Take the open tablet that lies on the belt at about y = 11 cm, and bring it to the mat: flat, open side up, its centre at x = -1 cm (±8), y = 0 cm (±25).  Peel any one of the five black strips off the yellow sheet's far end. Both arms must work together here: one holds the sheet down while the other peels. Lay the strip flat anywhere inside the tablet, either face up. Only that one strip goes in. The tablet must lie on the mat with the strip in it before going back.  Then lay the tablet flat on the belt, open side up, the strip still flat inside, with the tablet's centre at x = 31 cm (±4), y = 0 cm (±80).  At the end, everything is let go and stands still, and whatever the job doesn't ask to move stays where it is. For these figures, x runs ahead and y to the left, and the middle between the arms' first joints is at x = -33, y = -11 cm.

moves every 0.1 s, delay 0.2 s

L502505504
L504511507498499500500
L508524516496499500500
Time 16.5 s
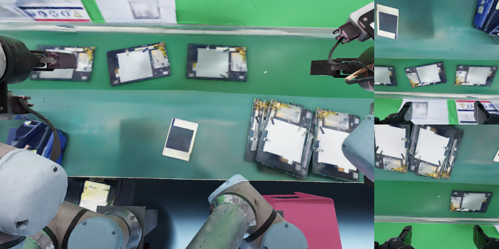C573 R576615318503587549400502502088 L429613320502587549400502501087

L512536525494498500500
L518554537492497499500
L523568546490496499500
L528580553488495499500
L530588558487495499500
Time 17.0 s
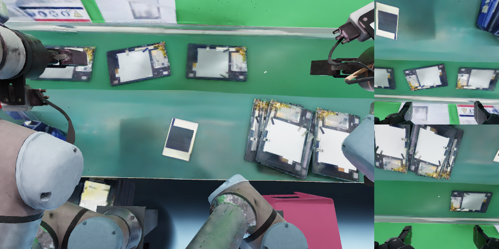C573 R576615318503587549400502502088 L432621326501589545400502499087

L532592561486495499495
L532595562486495499495
L532596563486494499494
L533597563486494499490
L533597563486494499500
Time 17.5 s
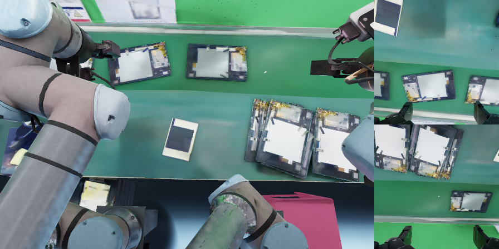C573 R576615318503587549400502502088 L441646343500594533400502494085

L533596564486494499500
L533596564486494499500
L533596564486495499500
L533595563486495499500
L532594562486495499500
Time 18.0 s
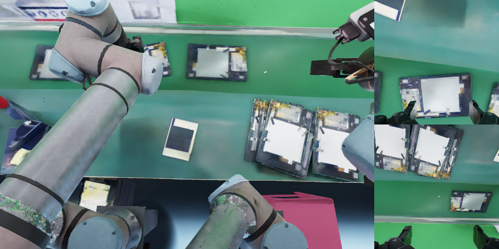C573 R576615318503587549400502502088 L450675362499598519401502488077

L528586556487495499500
L525577551488495499500
L519561540491496499500
L515547530493497499500
L509531520496498499500
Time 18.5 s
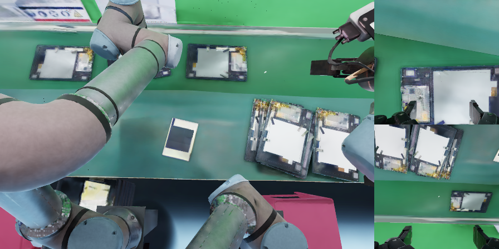C573 R576615318503587549400502502088 L460701380500600505402501483077

L505519512
L503511506
L501505503
L501503502
hold
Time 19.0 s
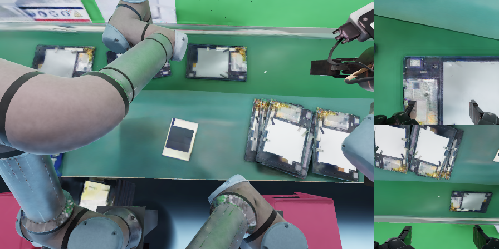C573 R576615318503587549400502502088 L463711385500600500402500481077

hold
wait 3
L505501500
L510504501
L523510503
L534516504
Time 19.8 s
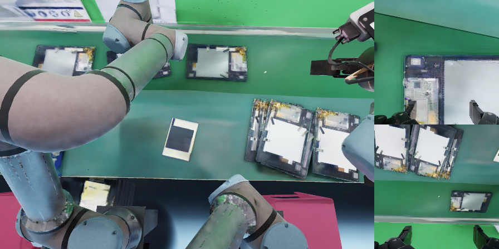C573 R576615318503587549400502502088 L463711386501600500402501480077

L531521504
L525524503
L516521502
L509517501
L505511500
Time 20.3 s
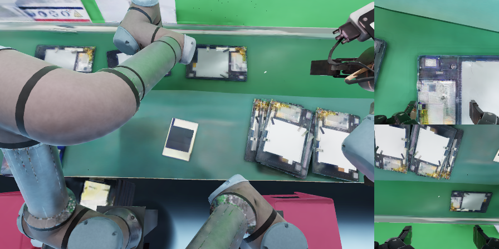C573 R576615318503587549400502502088 L470716387501600500402501480077

L503507500
L502504499
L501502499
L501502499
hold
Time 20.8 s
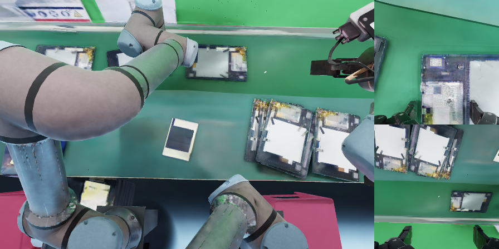C573 R576615318503587549400502502088 L472719387501600500402501480077

hold
L501501499499500501480
L501500499499500501480
L500500499500500500480
hold
L500499500500500500494
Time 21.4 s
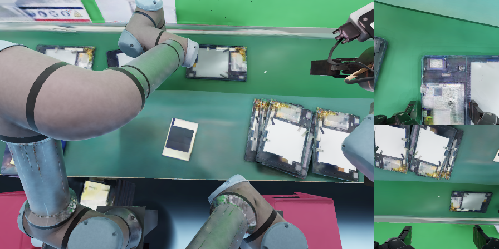C573 R576615318503587549400502502088 L472720387500600500402500480070

L500499500500500500495
L500499500500500500495
R496505500499500502500 L500496500500500500495
R492511500499500503500 L500492500
R482525500498500507490 L500484499
R473538501496499511490 L499476498
R460555501495499516477 L498476485501501500490
R449569501493499520477 L496480472501503500490
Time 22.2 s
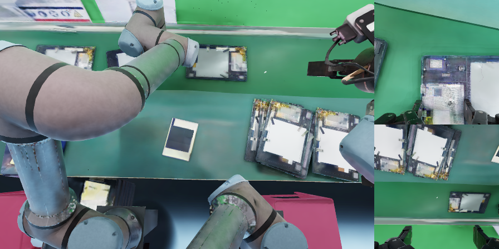C573 R575617318500587549400499502088 L472719386500600499402500480062

R440582500492498524473 L493487454501504500490
R434589500491498526475 L491493442500506500490
R431594500491498528472 L490496434500507500490
R429596500490498528475 L490499428500507500490
R428597500490498528472 L489500426500507499490
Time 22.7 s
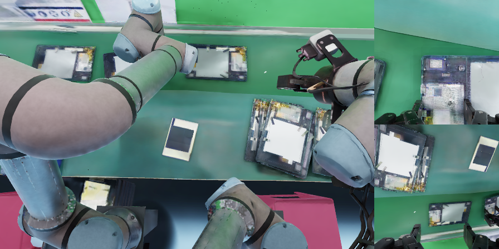C573 R560638318481589543402479502060 L471714377500600500401500483062

R428597500490498528474 L489500424501507499490
R428597499490498529472 L489500423501508499490
R428596499490499529474 L489500423501508500490
R428595498490499527475 L489501423501508500490
R429594498491499526477 L489501424500507500490
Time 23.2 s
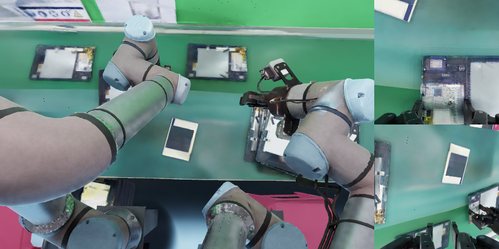C573 R539667319455583533413451503027 L467714355500600499400500491062

R433588498493499521485 L489501429500507500490
R437583498494499516487 L490501433500506500490
R444574497496499510500 L492501443500506500490
R449567497498499506500 L493501450500505500490
R459554497499500503500 L495500462501504500490
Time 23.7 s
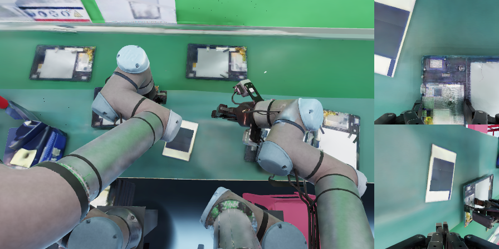C573 R519694320436572526427432507002 L464714333500600499400500498062

R467542498 L496500471
R478528498 L497500482
R487517498 L498500489
R493509499 L499499495
R496504499 L499499498
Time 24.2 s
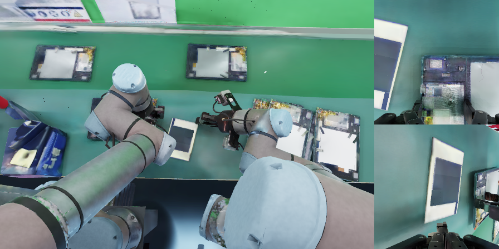C573 R507710319433570525430430508001 L463715321500600500400500502062

R498502499
hold
hold
hold
hold
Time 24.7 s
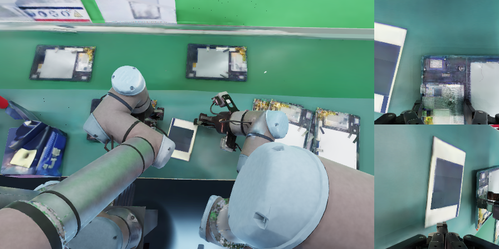C573 R506711319433570525430429508001 L462714320500600500400500502062

L500506500
L500511500
L500512500
L500511499
L500508500499500500516
L500506499499500500516
L500504500499500500516
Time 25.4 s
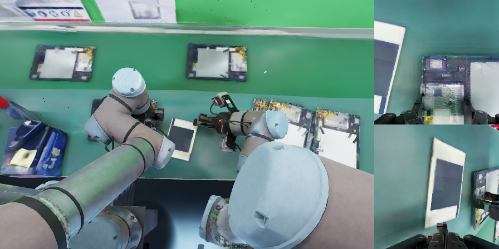C573 R506711319433570525430429508001 L462716321500600501400500502062

L500502500499500500516
L500502499499500500507
hold
hold
hold
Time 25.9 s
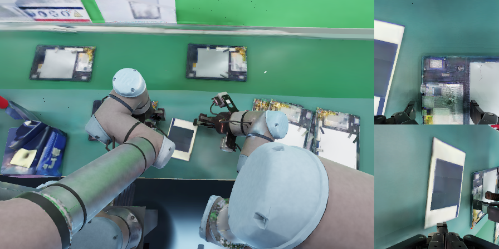C573 R506711319433570525430429508001 L462717320500600500400500502078

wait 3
R496505502 L500494501
R491509502 L500489501
R490514502 L511484503501500500474
R491518502 L522480506501500500474
R494516501 L541482511501503500460
R496513500 L557485515501506500460
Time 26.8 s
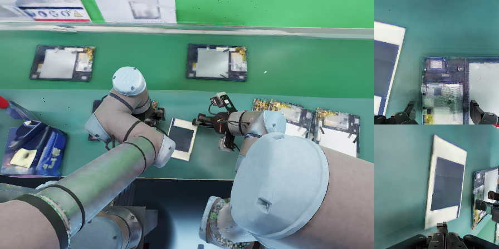C573 R505713319433570526430429508001 L463716320500600499400500502078

R497509499 L562489517500513500460
R498506499 L563492516500518500467
R498504498 L553495513500518500479
R499502498 L543496510500517500480
R499502498 L529498507500512500494
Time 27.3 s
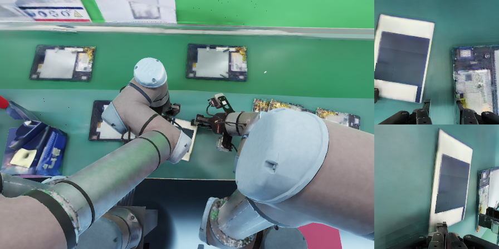C573 R504716320433570526430429508001 L478712325500600500401500511031

R499501498 L517499504500508500500
R499501498 L509499502500504500500
R499501498 L505499501
R499501498 L503499500
R499501498
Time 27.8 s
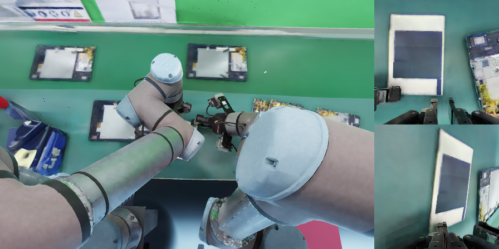C573 R504717320433570526430429508000 L486711327500600500403500523018

R499501498
R499501498
R499501498
R499501498
R499501498
R499501498 L499503496
R499501498 L498505493
R499501498 L497510485
R499501498 L497514479
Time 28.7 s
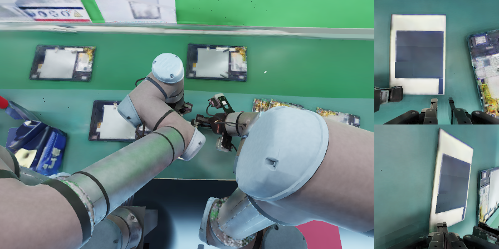C573 R504717320433570526430429508000 L487711326500600500403500523018

R499501498 L497516481
R499501498 L498517485
R499501498 L498515491
R499501498 L499512495
R499501498 L499509497
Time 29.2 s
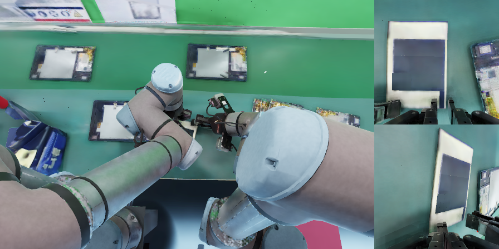C573 R504717320433570526430429508000 L486715322500600500403500523018

R499501498 L500505499
R499501498 L500503499
R499501498 L500502500
R499501498
R499501498
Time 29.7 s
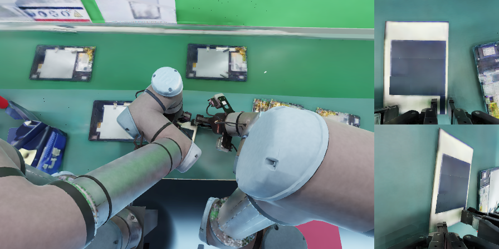C573 R504717320433570526430429508000 L486717321500600500403500523018

R499501498
R499501498
R499501498 L499500499500500500482
R499501498 L499500499500500500482
R499501498 L499500499500500500482
R499501498
R499501498 L500499500500500500494
R499501498 L500499500500500500494
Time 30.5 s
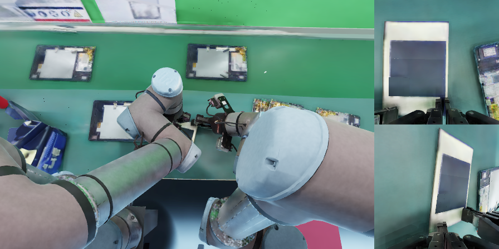C573 R504717320433570526430429508000 L486718320500600500403500523006

R499501498 L500499500500500500494
R499501498
R499501498
R499501498
R499501498 L500496500
R499501498 L500493501
R499501498 L493486501500499500494
L485480501500498500494
L461483501500494500494
L439488501501491500494
R501496499 L419494501501488500494
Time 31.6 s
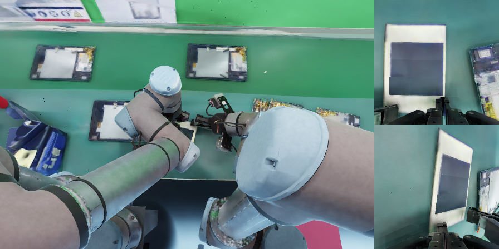C573 R503717320433570526430429508000 L484715320500600499403500522006

R502491499 L406499500500487500494
R511480499 L405501499500487500494
R520470500 L409502499500487500494
R534462500500500500525 L426502499500489500494
R545456500500500500525 L441502499500491500494
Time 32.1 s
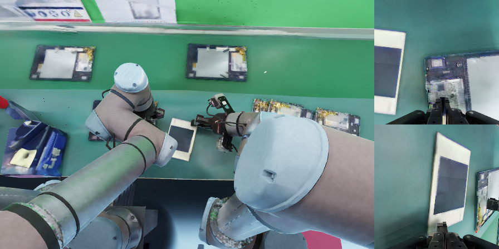C573 R504715319433570525430429508000 L462713321500600500401500511006

R549456499500500500540 L461502499500494500494
R550456499500500500540 L477501500500497500494
R542464499501500500540 L488501500
R533471499501500500540 L494500500
R522480500501500500540 L497500500
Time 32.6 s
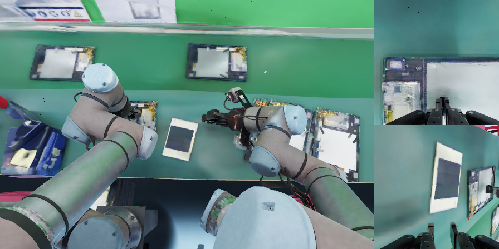C573 R516703319433570525430429509032 L445713321500600499400500503006

R514487500500500500537
R508493501500500500527
R504496501500500500514
R502498501
R502498501
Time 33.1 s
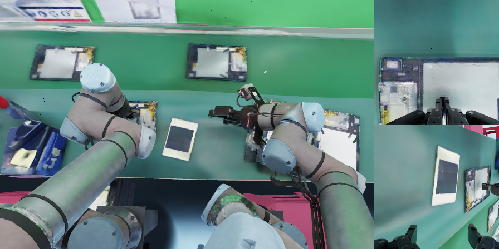C573 R523697319433570525430429508076 L444713321500600499400500503006

hold
hold
hold
hold
hold
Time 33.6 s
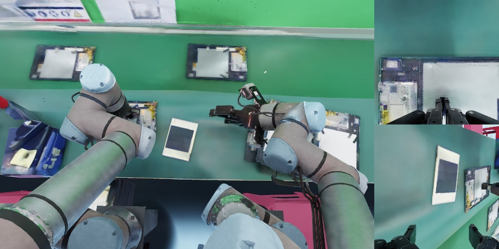C573 R523697319433570525430429508078 L444713321500600500400500503006

L500503501
L500506501
L500509501
L500512501
L500511501
L500509501
L500506500500500500514
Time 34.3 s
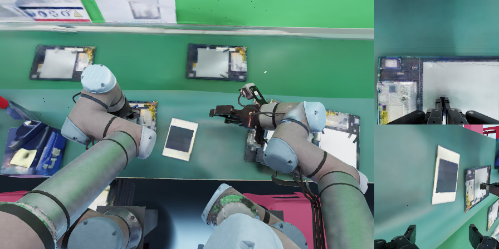C573 R524697319433570525430429508078 L444715321500600500400500503006

L500504500500500500512
L499503500500500500512
L499502500500500500512
hold
hold
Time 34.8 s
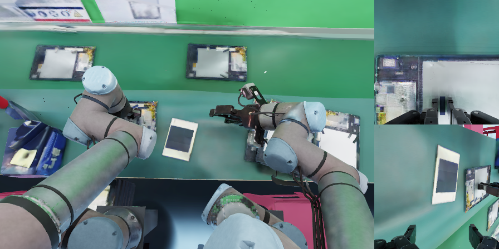C573 R524697319433570525430429508078 L444716321500600500400500503017

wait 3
L501494500
L503488500
L520488499500500500540
L537489500500499500540
L552494499500500500540
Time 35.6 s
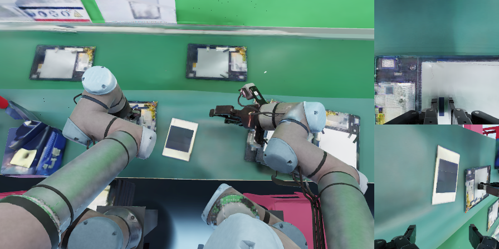C573 R523697319433570525430429508078 L444716321500600500400500503018

L562497499500500500540
L552505499500500499540
L540513499500500499531
L525514499500500499519
L515513500500500500519
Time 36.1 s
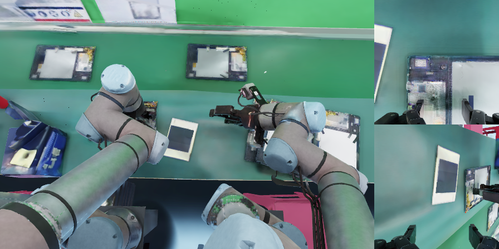C573 R523697319433570525430429508078 L457714321500600500400500502058

L508509499500500500505
L505505500
L503502500
hold
hold
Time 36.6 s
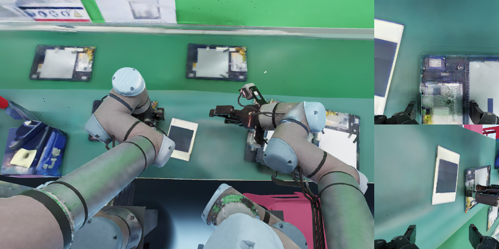C573 R523697319433570525430429508078 L462718321500600500400500502077

L501500500500500500480
L501500499500500500480
L500500499500500500480
hold
L500500500500500500495
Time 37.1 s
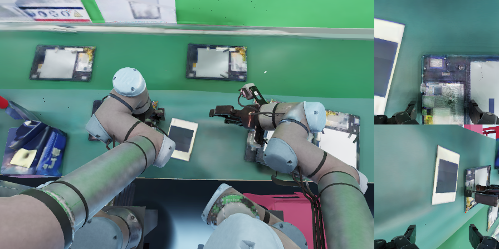C573 R523697319433570525430429508078 L462718321500600500400500502069

L500500500500500500495
L500500500500500500495
L500493500
L500486500
L500484517
L501483536
L501489562
L501495583
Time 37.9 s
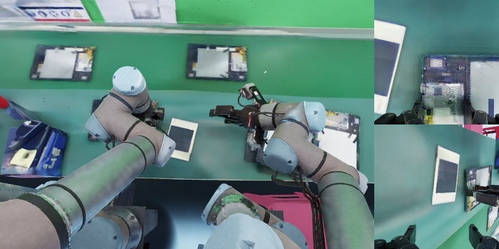C573 R523697319433570525430429508078 L463716322500600500400500502062

L501500599
L501503609
L500505613
L500506615
L499506607
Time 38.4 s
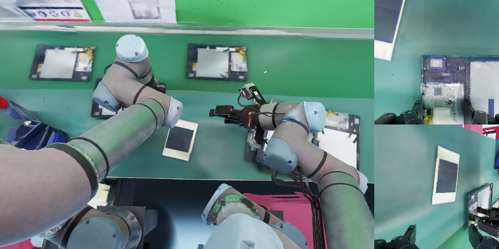C573 R523697319433570525430429508078 L464714346500600500400500502062

L499505598
L499504578
L499503561
L498502540
L498501524
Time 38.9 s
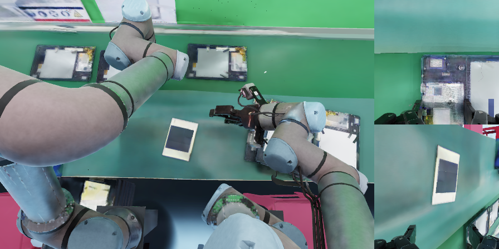C573 R523697319433570525430429508078 L464716376500600500400500502062

L498501513
L498500506
L499500503
hold
hold
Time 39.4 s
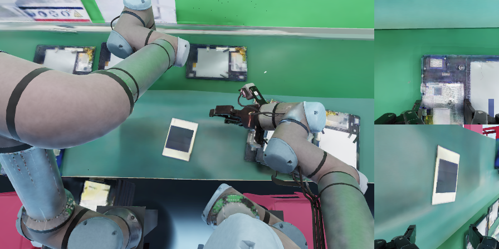C573 R523697319433570525430429508078 L464716384500600500400500502062

L500500498
L500500498
L500500498
hold
hold
L501498500
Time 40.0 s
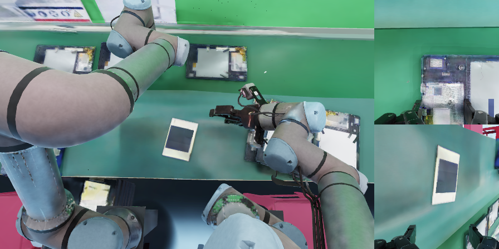C573 R523697319433570525430429508078 L464716384500600499400500502062

hold
L501504500
L501510500
L500511500
L500512500
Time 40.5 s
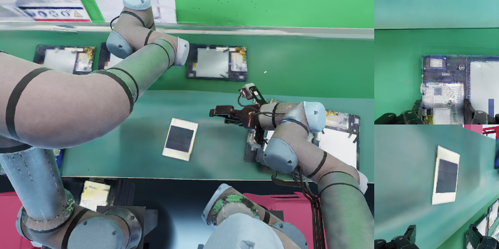C573 R523697319433570525430429508078 L464716384500600500400500502062

L500511500500500500517
L500508500500500500517
L500506500500500500517
L499504499499500500517
L499504499499500500505
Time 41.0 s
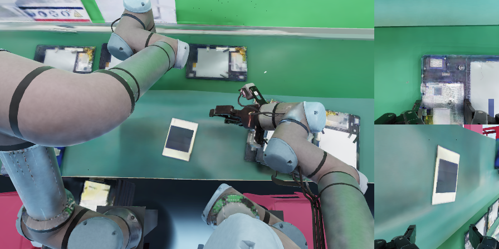C573 R523697319433570525430429508078 L464718384500600500400500502068

L499504499
L499503499
hold
hold
hold
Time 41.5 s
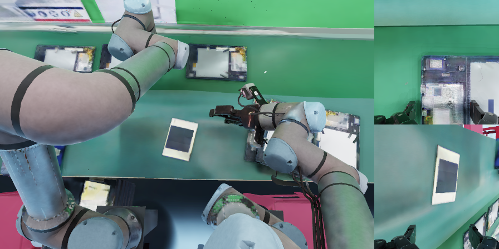C573 R523697319433570525430429508078 L464719384500600500400500502079

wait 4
L501493500
L501487500
L498472499
L495459499
L488450496
L482445494
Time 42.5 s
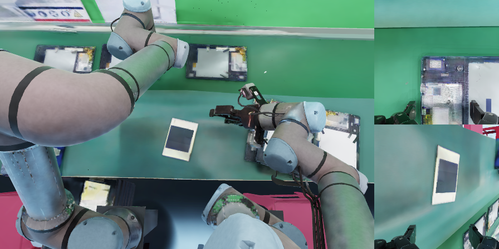C573 R523697319433570525430429508078 L464717384500600499400500502079

L482452493
L483459493
L488472495
L492482497
L496490499
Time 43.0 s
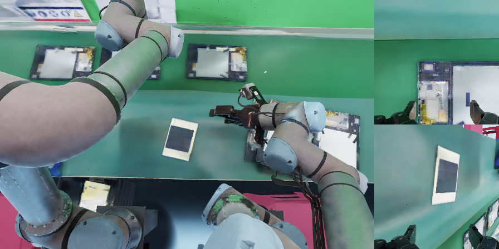C573 R523697319433570525430429508078 L460703382500600499400500502079

L498495499
L499497500
hold
hold
hold
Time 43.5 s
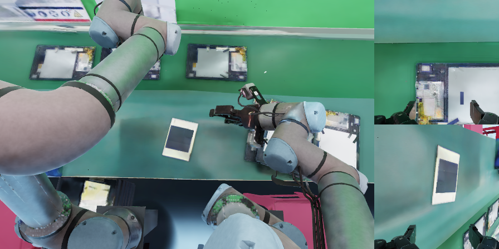C573 R523697319433570525430429508078 L458699382500600500400500502079

L501502500
L501502500
L501502500
L501502500
L501502500
L501502499
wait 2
